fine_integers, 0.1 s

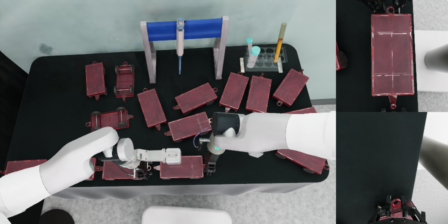R 302 -65 38, -28 16 -95, -96 -5 27, 18. L 290 138 39, 1 -23 -97, -100 -6 0, 31. Camera 142 2 886, 39 8 -92, 5 -100 -7
30221,-6459,3815,21659,-21092,-4770,1824,28986,13806,3944,21627,-20415,2519,3072

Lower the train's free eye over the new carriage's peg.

30222,-6459,3821,21666,-21079,-4789,0,28992,13675,3932,21585,-20453,2535,2683
